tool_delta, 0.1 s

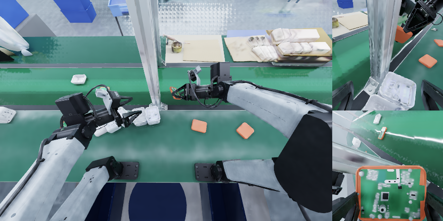R 52 411 274, -89 41 19, 45 78 44, 77. L -139 385 202, 80 28 54, 58 -11 -80, 83. Camera 554, -1 91 42, 100 1 0

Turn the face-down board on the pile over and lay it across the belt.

R522528508493493469486 L495457483517490500501
